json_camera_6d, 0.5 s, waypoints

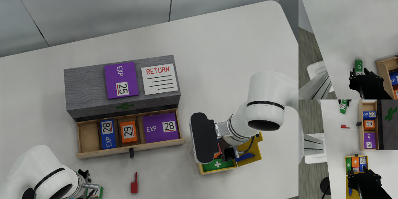R 178 117 821, -2 34 94, -16 -93 33, 46. L -164 233 836, 0 33 94, 10 -94 33, 42. Camera 900, 0 -33 -94
{"right": {"position": [0.178, 0.117, 0.821], "rotation": [-0.987, 0.142, -0.074, -0.159, -0.931, 0.330], "gripper": 0.046}, "left": {"position": [-0.164, 0.233, 0.836], "rotation": [-0.995, -0.096, 0.036, 0.103, -0.938, 0.331], "gripper": 0.042}}

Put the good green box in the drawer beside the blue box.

{"right": {"position": [0.177, 0.116, 0.821], "rotation": [-0.987, 0.145, -0.065, -0.159, -0.931, 0.330], "gripper": 0.045}, "left": {"position": [-0.164, 0.237, 0.847], "rotation": [-0.994, -0.101, 0.036, 0.108, -0.937, 0.332], "gripper": 0.041}}
